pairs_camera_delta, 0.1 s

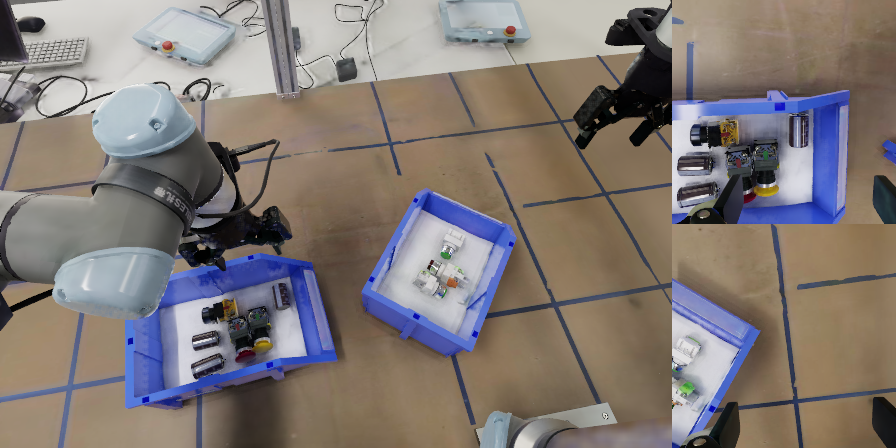R 436 -128 616, 0 57 82, 100 -6 4, 88. L -133 53 599, 11 46 88, 96 -28 2, 87. Camera 772, 0 -49 -87

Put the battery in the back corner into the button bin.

R: position x=+0 y=+0 z=+0 | L: position x=-1 y=-3 z=-6 rotation rx=+0.1 ry=+0.0 rz=-0.1 grip=+1
